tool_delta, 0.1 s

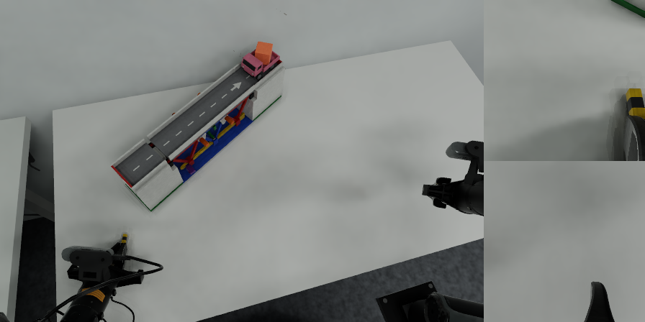R 405 615 220, 7 91 40, 99 0 -17, 44. L -264 721 128, 6 62 78, 100 0 -7, 7. Camera 740, 0 90 43, 100 0 0

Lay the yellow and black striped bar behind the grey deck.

R500500500500500500501 L534497480500497501493
